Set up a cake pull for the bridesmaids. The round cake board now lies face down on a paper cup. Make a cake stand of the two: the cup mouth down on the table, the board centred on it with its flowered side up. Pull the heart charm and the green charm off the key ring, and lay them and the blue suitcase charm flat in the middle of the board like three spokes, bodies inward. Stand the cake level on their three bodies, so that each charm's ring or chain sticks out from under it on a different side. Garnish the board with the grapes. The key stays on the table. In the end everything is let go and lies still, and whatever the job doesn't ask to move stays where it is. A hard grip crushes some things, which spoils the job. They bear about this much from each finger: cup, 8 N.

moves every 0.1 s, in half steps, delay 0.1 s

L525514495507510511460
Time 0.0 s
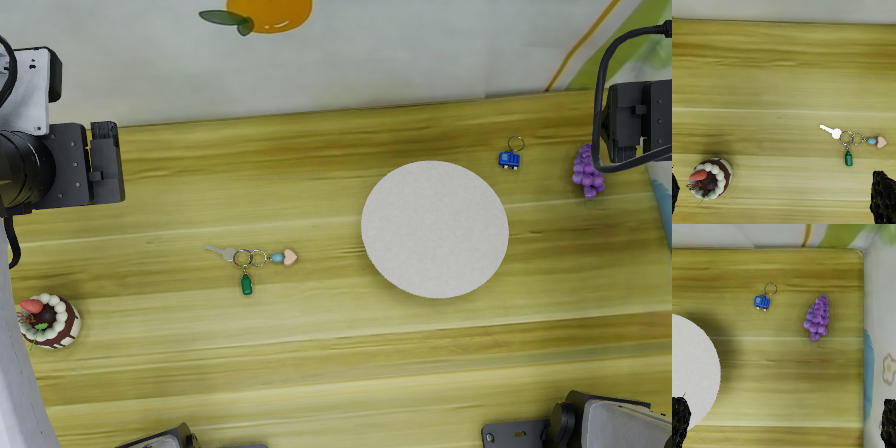C568 R572635329495588548600501508094 L435635316495589546599500510094

L550526487514518522460
L569532479523526533475
L564514481534524538494
L553506492540520539500
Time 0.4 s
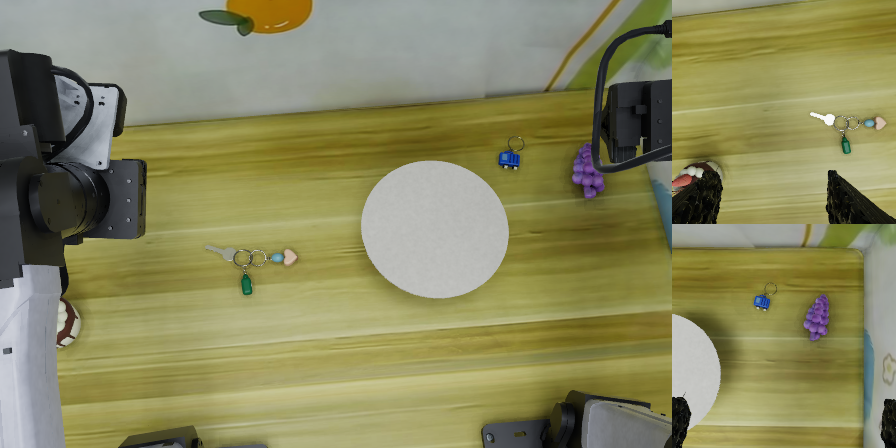C568 R572635329495588548600501508094 L445643312495588548600508495051

L550510500540516539500
L550514504538514538500
L548514503540512539500
L544510503542510537500
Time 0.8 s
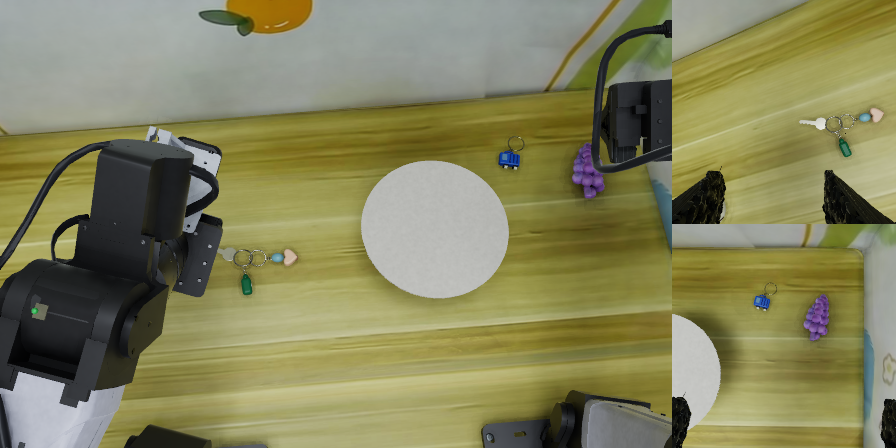C568 R572635329495588548600501508094 L459650307491579560593528477050

L542508501544508535500
L544506501545508533500
L546504499545508531500
L546504499545508529500
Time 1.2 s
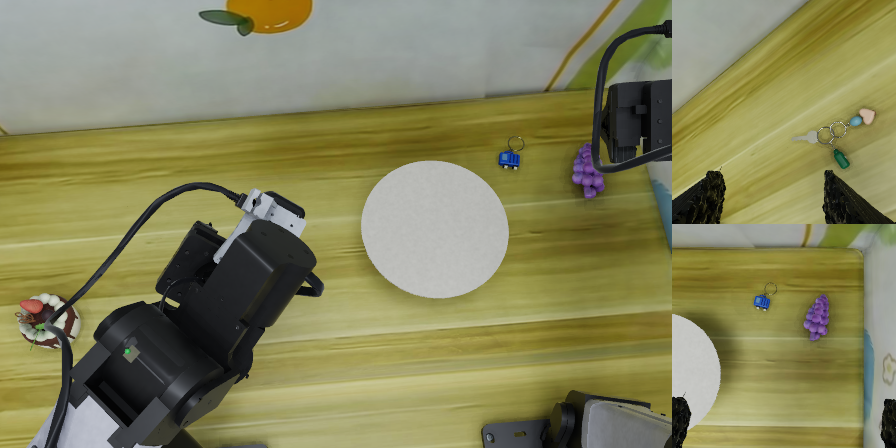C568 R572635329495588548600501508094 L471657304489568572580549466050

L548504499545508527500
L550508500543508527500
L555512498543510529500
L559512496543512529500
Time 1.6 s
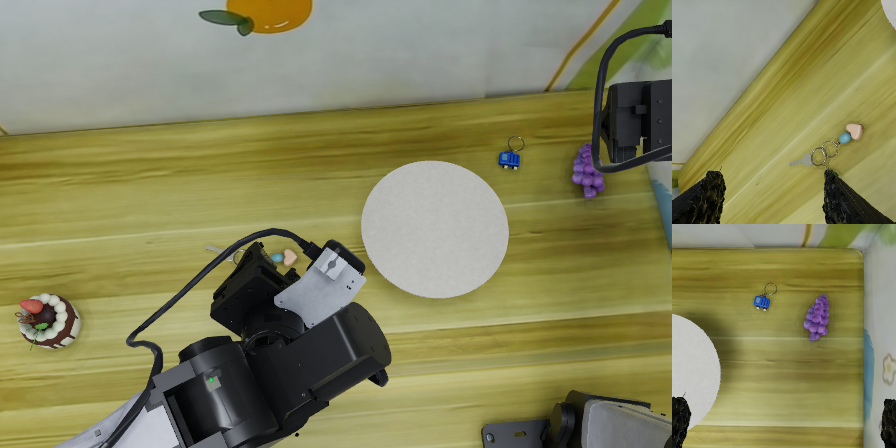C568 R572635329495588548600501508094 L482663301490554583565567464050

L561510495543516527500
L561506495544518525500
L565506493542520525500
L567508493541520527500
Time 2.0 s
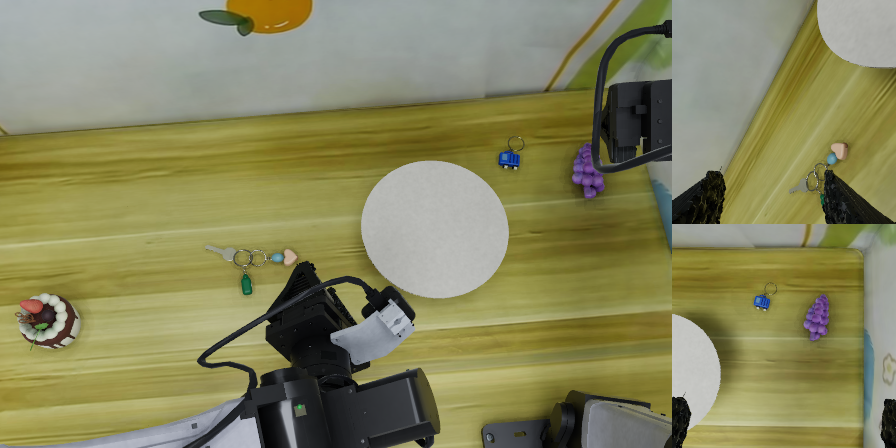C568 R572635329495588548600501508094 L493670299494541591546582466050

L569508492539520528500
L563504491537520526500
L559498490534518522500
L551494492532516520500
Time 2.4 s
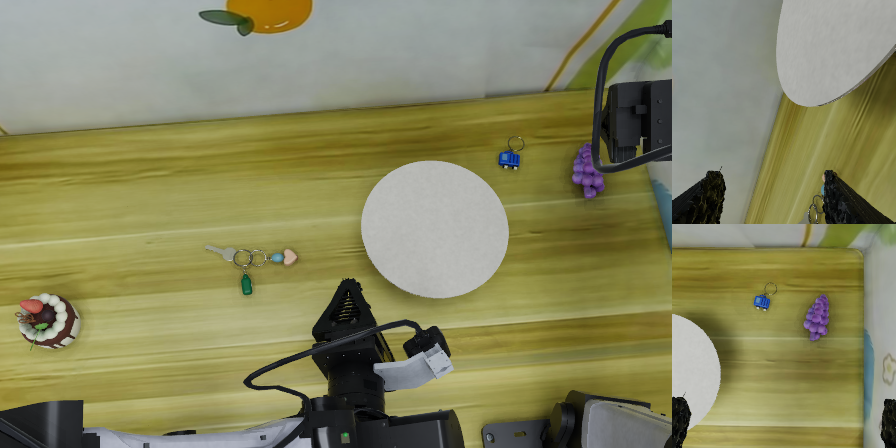C568 R572635329495588548600501508094 L504676296503529596527592472050

L549494493530514517500
L543494493527512515500
L541490492525510513500
L541486492523508511500
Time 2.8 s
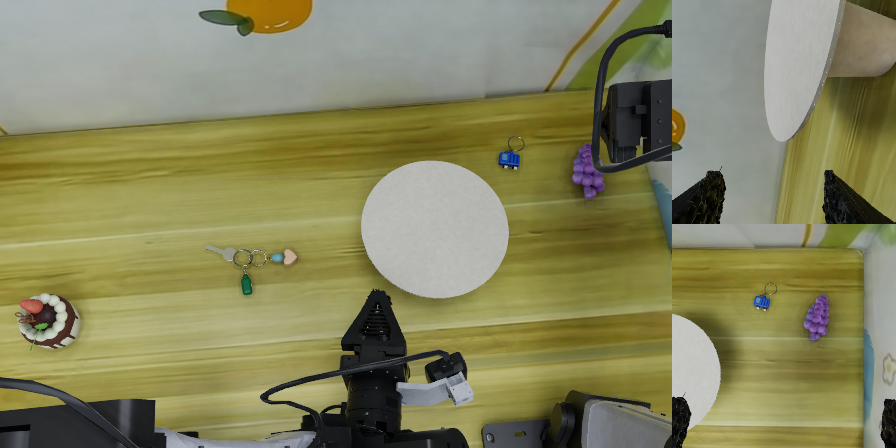C568 R572635329495588548600501508094 L511680295511520597513597479050

L539488492521508508500
L535488492519506508500
L529486493518504504500
L523484492514504502500
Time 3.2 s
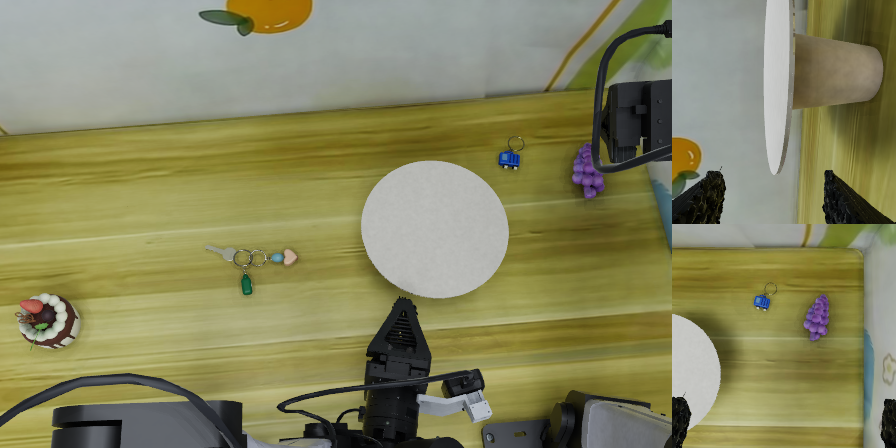C568 R572635329495588548600501508094 L518683294517514597502599486050

L511482495510500497500
L507484495508500497500
L507490495508500501500
L507498495508502505500
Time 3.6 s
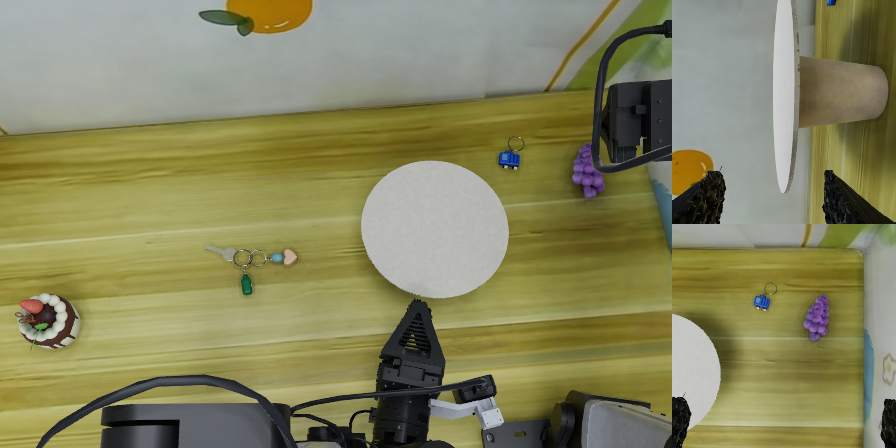C568 R572635329495588548600501508094 L521682293520510597500599490050

L509500493508502505500
L509500493508502503500
L505498494
L500492496
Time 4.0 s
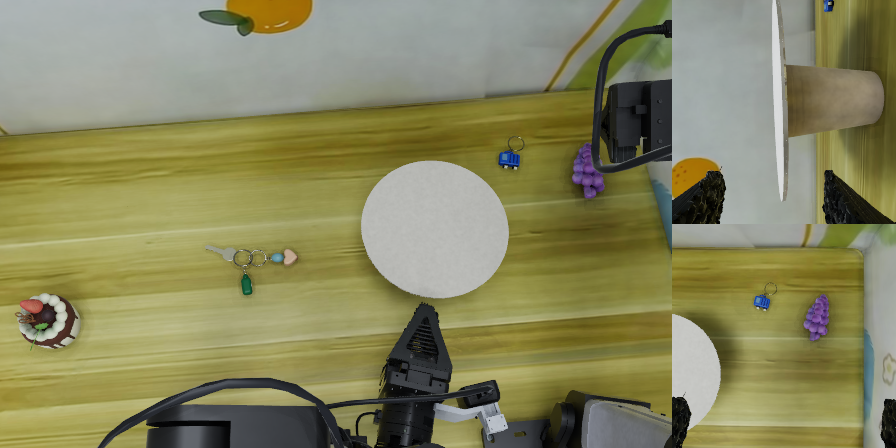C568 R572635329495588548600501508094 L523683293522508597496600493050

L498490498
L496494498
L496496498
L496500498
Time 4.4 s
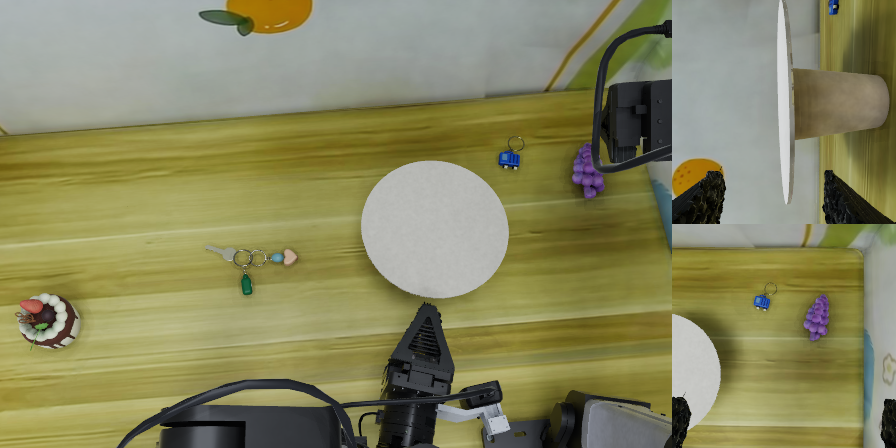C568 R572635329495588548600501508094 L523682292522506597497600494050

L496502498
L496502500
L496502500
hold
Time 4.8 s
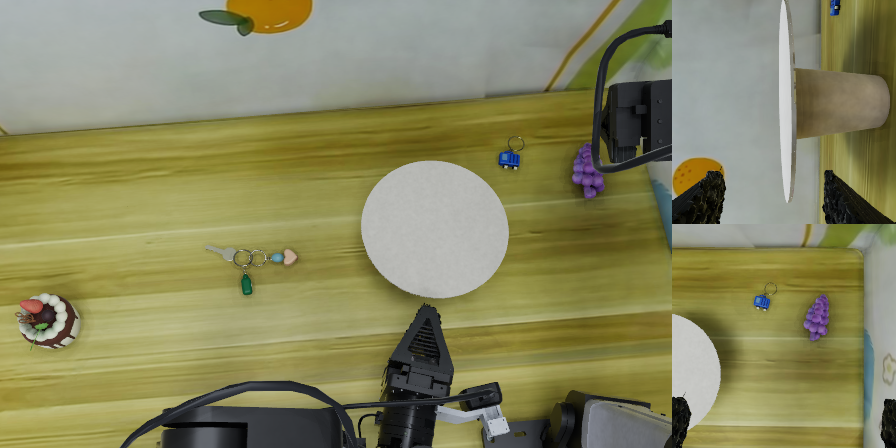C568 R572635329495588548600501508094 L523682292522506597497600495050

hold
L504502521500496502500
L508504537500492502500
L513502546500492500500
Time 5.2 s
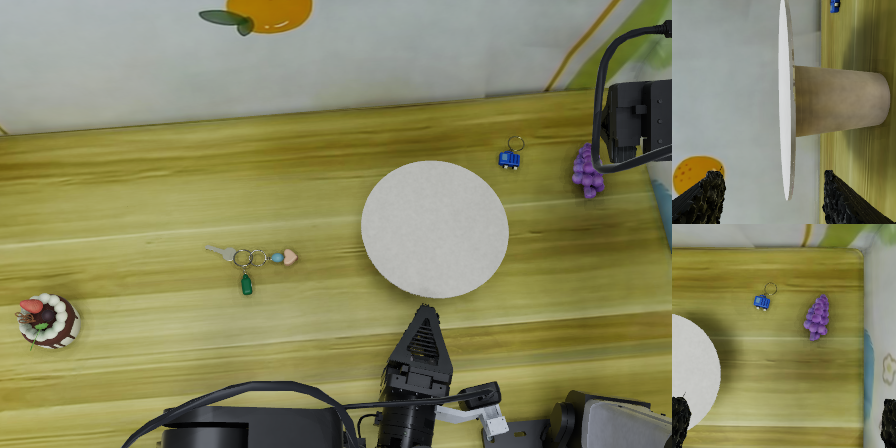C568 R572635329495588548600501508094 L523682293521506598496600495050

L520496538
L527490531499500494500
L529488527499502492500
L529490529499502494500
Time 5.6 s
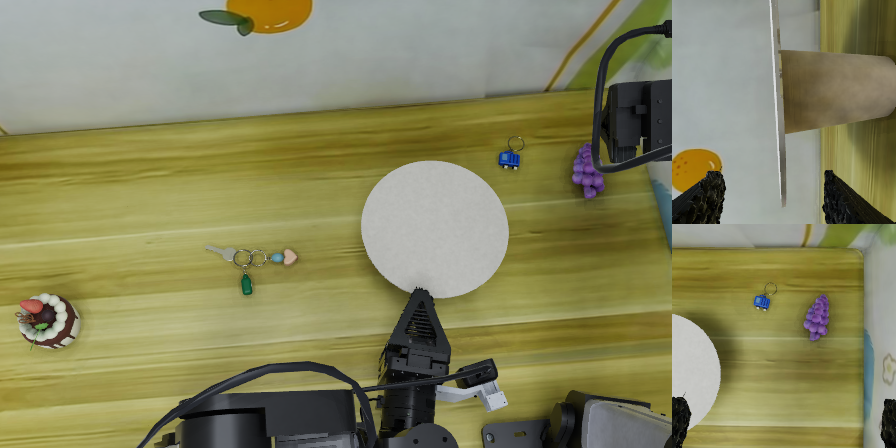C568 R572635329495588548600501508094 L522683298514506599495600495050

L527494529
L527498525500502498500
L527498525
L527496525
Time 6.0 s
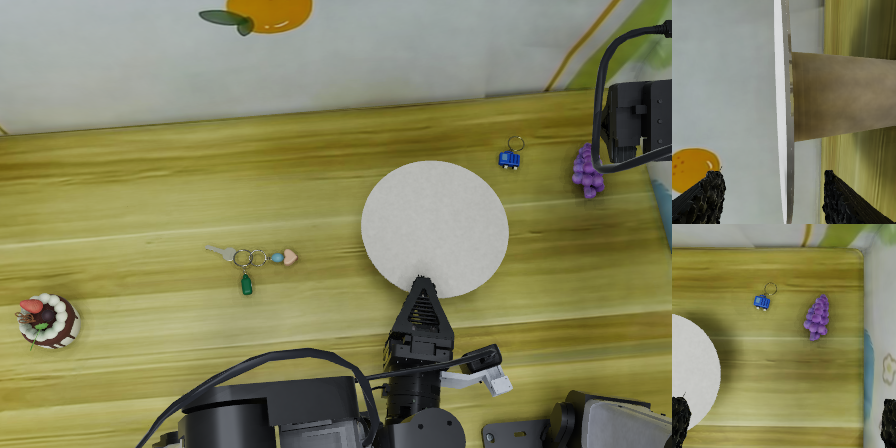C568 R572635329495588548600501508094 L522683301512506599496600494050

L525490525499504494500
L526488519499504492500
L525490513499504494500
L523492511498506496500
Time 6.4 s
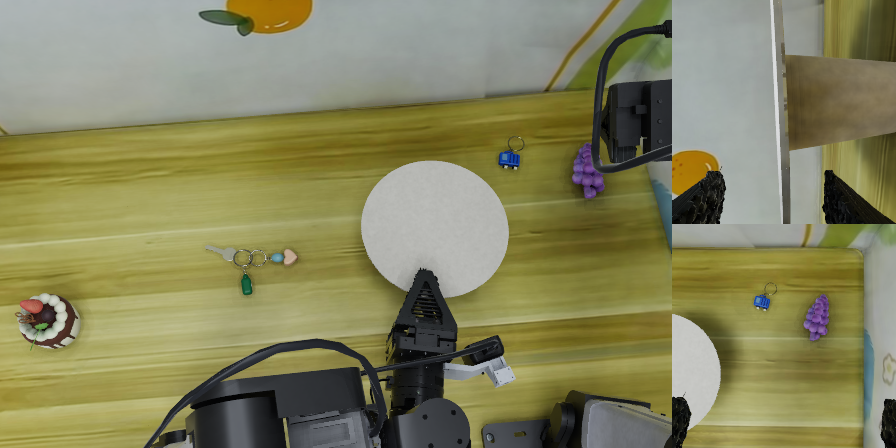C568 R572635329495588548600501508094 L523684303511506599496600494050

L521494508498506496500
L521494508498506496500
L517494508500504496500
L511496505
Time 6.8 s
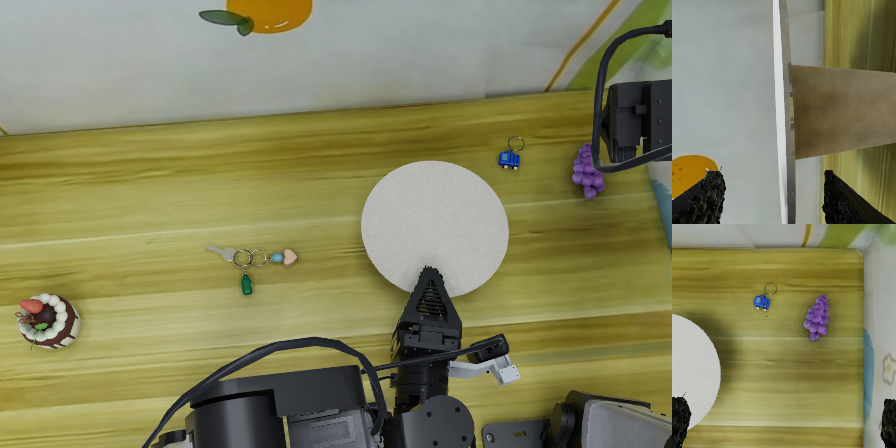C568 R572635329495588548600501508094 L525683304512506599496600494050

L506498503
hold
hold
hold
